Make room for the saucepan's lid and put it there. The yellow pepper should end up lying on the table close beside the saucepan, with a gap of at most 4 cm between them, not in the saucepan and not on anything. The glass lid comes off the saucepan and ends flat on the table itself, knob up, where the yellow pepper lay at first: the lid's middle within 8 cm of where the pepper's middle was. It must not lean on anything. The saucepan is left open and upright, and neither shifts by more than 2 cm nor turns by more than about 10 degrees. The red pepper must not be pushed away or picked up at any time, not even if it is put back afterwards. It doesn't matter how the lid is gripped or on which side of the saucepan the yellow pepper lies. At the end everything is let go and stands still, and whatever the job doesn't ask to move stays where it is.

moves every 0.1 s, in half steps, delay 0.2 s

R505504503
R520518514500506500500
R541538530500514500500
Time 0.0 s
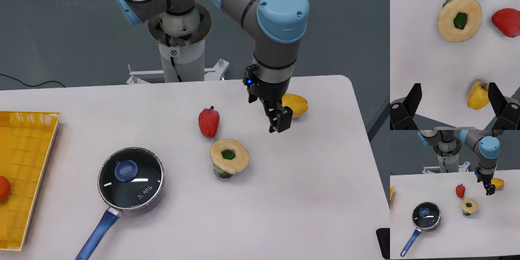C562 R527667346503600499542498409088

R565562551502524502500
R586584573502532502500
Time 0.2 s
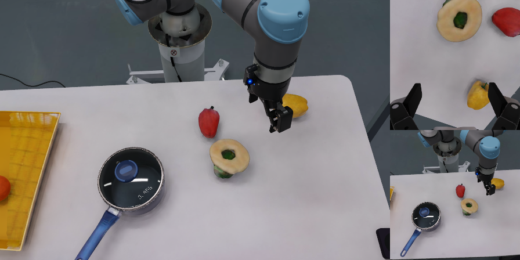C562 R527668347503600499542498409088

R601602592502538502500
R607614611502544502500
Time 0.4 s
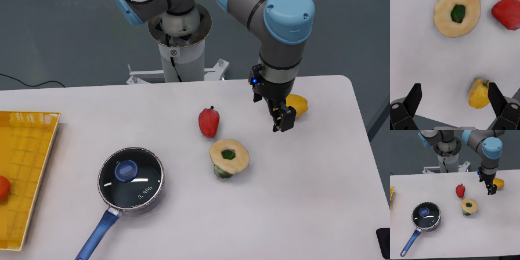C562 R531671349502600499538498407088

R607620624502546502500
R599620632502546502500
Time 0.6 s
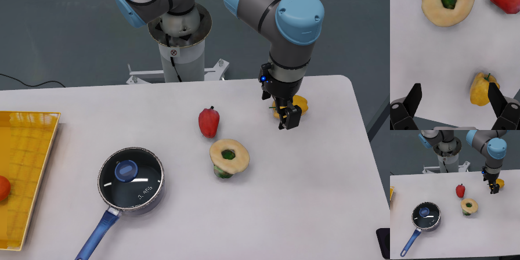C562 R537677354502600499530499405088

R586612630501544504500
R573600623500540502500
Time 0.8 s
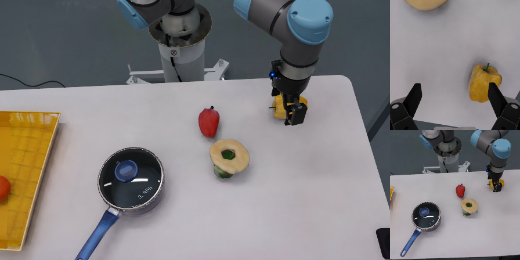C562 R542683360502600500524499403088

R556582606500536502500
R539560582500526502500
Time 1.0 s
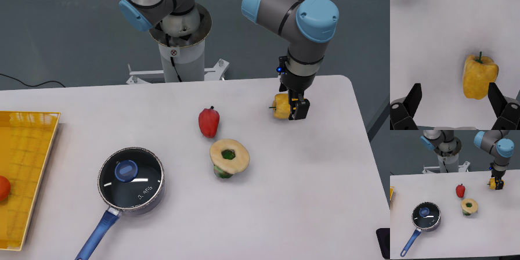C562 R549692370501600500512500401088

R524538554500518500500
R513522530500510500500
